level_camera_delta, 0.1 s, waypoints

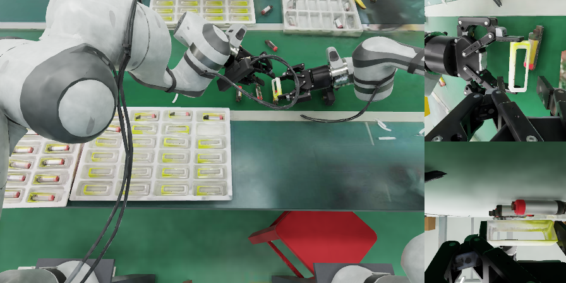R 228 683 550, -92 40 1, -1 0 -100, 76. L 182 638 554, 78 62 -1, -62 78 1, 42. Camera 714, 0 89 45, 100 0 0

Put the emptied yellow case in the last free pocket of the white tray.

R500499501500500500460 L500500500500500500499
